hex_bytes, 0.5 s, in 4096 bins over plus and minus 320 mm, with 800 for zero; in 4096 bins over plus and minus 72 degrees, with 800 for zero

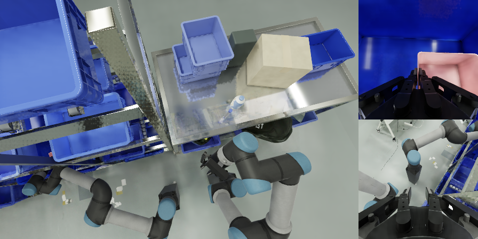R 128 809 -15, -36 88 -33, -75 -6 66, 32. L -1011 1326 54, -18 68 71, 96 -3 27, 3. Camera 1106, 0 96 27, 100 0 0

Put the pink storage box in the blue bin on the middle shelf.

8008008008008008009F47E080183080A7FE802FFF
